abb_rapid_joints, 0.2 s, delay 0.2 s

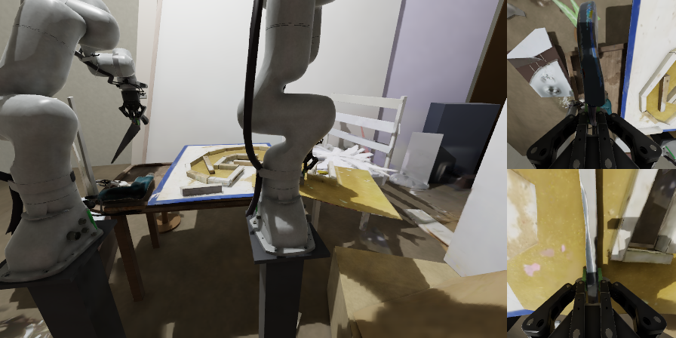R joints -25 1 -3 -166 17 169 -29, 307 -483 32, 7 3 -100, -24 -97 -4, 23. L joints -26 29 33 -90 -18 112 15, 671 319 224, -2 -2 -100, -5 -100 2, 14. Camera -579 -153 414, 93 -12 -36, -13 -99 0
T_ROB_R: MoveAbsJ [-24.8,0.9,-3.0,-166.0,16.8,169.0,-29.4], vmax, fine, tool0;
T_ROB_R: g_MoveTo 22.5;
T_ROB_L: MoveAbsJ [-25.9,29.2,33.3,-90.2,-18.0,112.1,15.1], vmax, fine, tool0;
T_ROB_L: g_MoveTo 14.2;

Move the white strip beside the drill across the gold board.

T_ROB_R: MoveAbsJ [-20.5,-14.2,6.0,-165.3,7.5,155.0,-6.1], vmax, fine, tool0;
T_ROB_R: g_MoveTo 0.0;
T_ROB_L: g_MoveTo 0.0;
